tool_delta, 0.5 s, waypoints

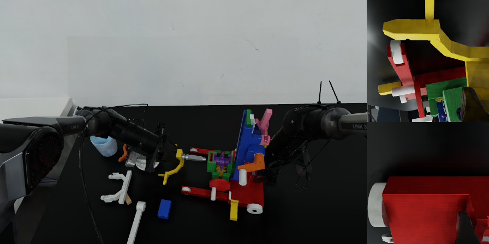R 187 581 333, -25 97 5, -19 0 -98, 36. L -48 545 376, 74 67 1, 17 -20 96, 24. Camera 635, -3 73 68, 100 4 0

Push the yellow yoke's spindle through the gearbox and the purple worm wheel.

R500500500500500500464 L493500505500500501476
